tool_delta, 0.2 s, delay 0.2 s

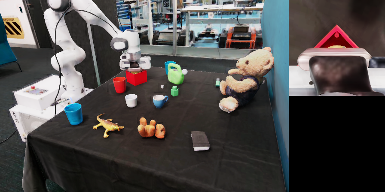R -87 482 1252, 0 100 0, -99 0 13, 61. Camera 542, -3 46 89, 100 7 0

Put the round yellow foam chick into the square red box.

R500500500500500500511
